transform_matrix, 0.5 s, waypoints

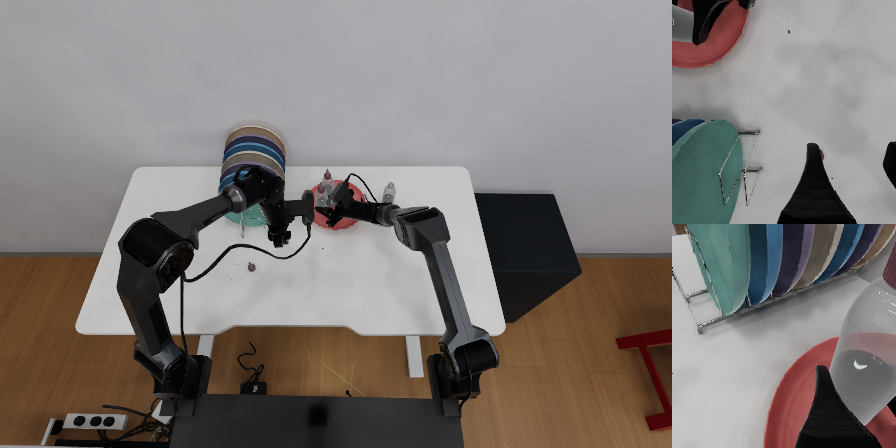R 514 2 53, 43 81 -40, 88 -47 0, 38. L 328 94 194, 6 -4 -100, -100 -6 -6, 48. Camera -152 -47 1011, 53 1 -85, 0 -100 -1
right matrix: 0.186 0.882 0.434 0.514 0.353 -0.472 0.808 0.002 0.917 0.004 -0.399 0.053; gripper: 0.038
left matrix: 0.062 -0.996 0.061 0.328 -0.997 -0.064 -0.042 0.094 0.045 -0.058 -0.997 0.194; gripper: 0.048

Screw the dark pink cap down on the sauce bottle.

right matrix: 0.184 0.879 0.439 0.516 0.358 -0.476 0.803 0.002 0.915 0.009 -0.403 0.040; gripper: 0.000
left matrix: 0.170 -0.983 0.064 0.331 -0.984 -0.173 -0.044 0.100 0.055 -0.055 -0.997 0.183
